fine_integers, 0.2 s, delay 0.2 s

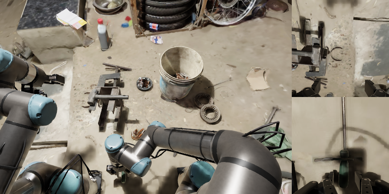R 57 73 39, -20 0 -98, 1 -100 0, 47. L 376 337 411, 44 1 -90, 0 100 1, 88. Camera -120 -47 1004, 56 -2 -83, -7 -100 -2
5744,7280,3901,-31241,-112,3209,4685,37609,33683,41121,64,26824,94,8759

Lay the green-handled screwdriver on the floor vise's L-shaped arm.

5549,7242,2972,-31277,-91,3188,4631,37610,33683,41120,64,26824,95,8760
